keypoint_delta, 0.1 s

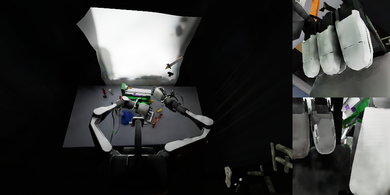R 162 1115 707, 10 87 48, 89 14 -44, 32, tips 39 103 69, 43 46 74, 26 76 4, 40 74 -8, 53 73 -26. L 23 1248 562, 10 92 -37, 92 -23 -32, 42, tips 36 -107 72, 35 -39 75, 20 -73 12, 33 -72 -2, 47 -71 -16. Camera 1301, 2 86 51, 100 -2 0

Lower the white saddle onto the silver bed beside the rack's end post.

R497500499493500501503502497t500499500i500501500m500500500 L501500500495502501506499497t500500500i500500500
